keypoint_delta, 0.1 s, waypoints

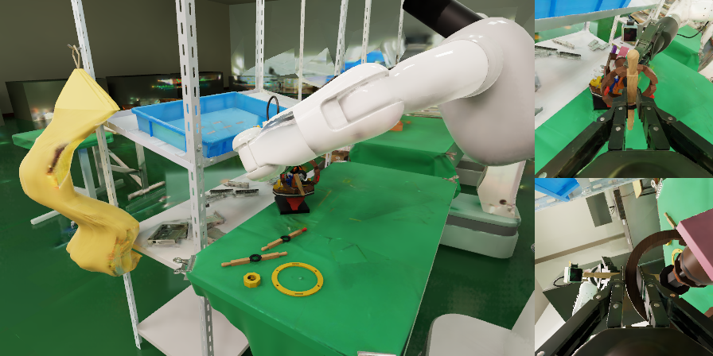R 91 317 1017, -57 19 -80, 30 95 2, 16. L 70 291 915, 21 31 93, 93 -34 -10, 12. Camera 551, 0 35 94, 100 0 0

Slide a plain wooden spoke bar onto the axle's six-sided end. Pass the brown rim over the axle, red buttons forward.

R500500499505515501496484500 L514540510488491506515493500
